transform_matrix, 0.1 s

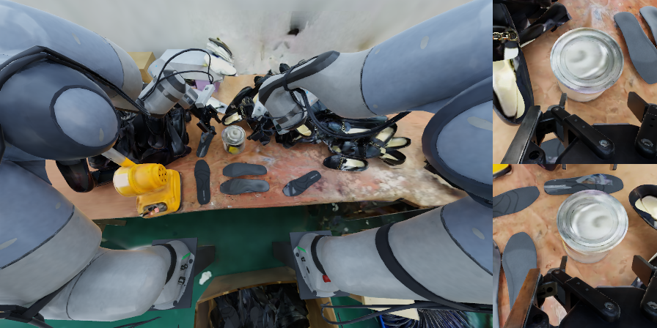R 550 -45 143, 16 60 -79, 97 -25 0, 88. L 586 121 138, -18 -57 -80, -97 25 4, 84. Camera 66 6 701, 47 -4 -88, -5 -100 2
right matrix: 0.201 0.967 0.156 0.550 0.762 -0.255 0.596 -0.045 0.616 -0.001 -0.788 0.143; gripper: 0.088
left matrix: -0.177 -0.967 -0.183 0.586 -0.783 0.251 -0.570 0.121 0.597 0.042 -0.801 0.138; gripper: 0.084

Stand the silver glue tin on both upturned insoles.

right matrix: 0.202 0.967 0.158 0.550 0.762 -0.256 0.595 -0.045 0.615 0.000 -0.788 0.143
left matrix: -0.196 -0.968 -0.156 0.592 -0.764 0.251 -0.594 0.116 0.614 0.002 -0.789 0.142
